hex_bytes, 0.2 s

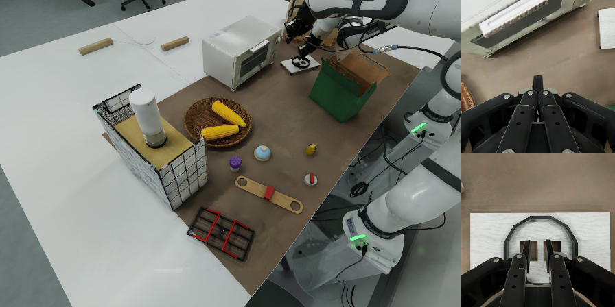R 431 659 1127, -15 94 31, 89 0 45, 20. L 265 451 891, -23 92 31, 92 10 39, 0. Camera 716, 5 82 57, 100 -6 0

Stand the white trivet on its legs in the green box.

7FD8017FE800800800C5C8C377B8878408666E6FFF
